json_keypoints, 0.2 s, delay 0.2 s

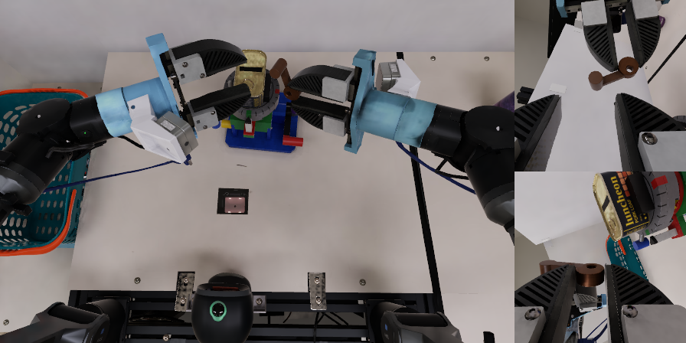R 359 -84 272, 46 83 -32, -37 -15 -92, 26. L 360 5 316, 38 -92 -7, -30 -5 -95, 47. Camera 109 -27 685, 29 1 -96, 1 -100 -1
{"right": {"points": [303.9, -184.2, 310.3, 367.1, -81.1, 293.3, 350.1, -87.8, 251.2]}, "left": {"points": [314.1, 115.0, 324.6, 350.3, 2.9, 284.1, 370.1, 6.1, 347.6]}}

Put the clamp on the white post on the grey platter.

{"right": {"points": [303.9, -183.9, 311.1, 362.2, -82.4, 282.5, 354.8, -85.4, 264.1]}, "left": {"points": [317.8, 111.4, 325.6, 346.8, -2.3, 284.2, 366.8, -0.9, 347.3]}}
